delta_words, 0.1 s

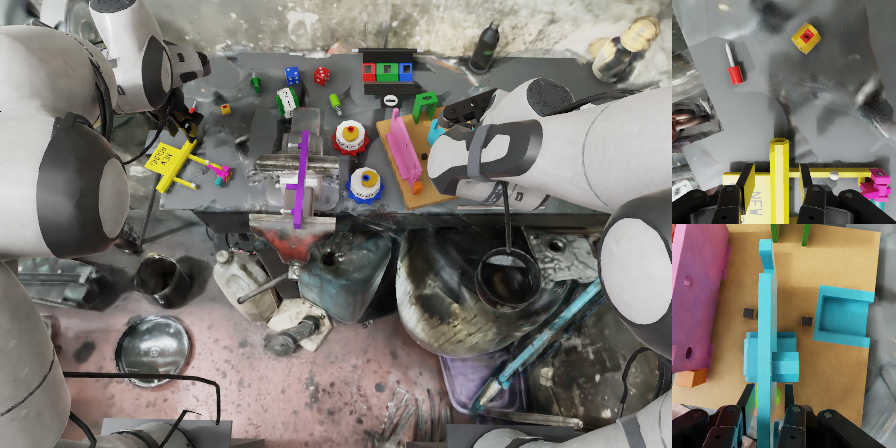R 257 854 481, -9 97 23, 92 0 39, 28. L -324 862 577, 1 100 0, 92 -1 -39, 41. Camera 922, 1 92 39, 100 -1 0

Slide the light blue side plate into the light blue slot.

R left 2 down 8 away 5 tipaway 1 close 1 L right 0 close 1
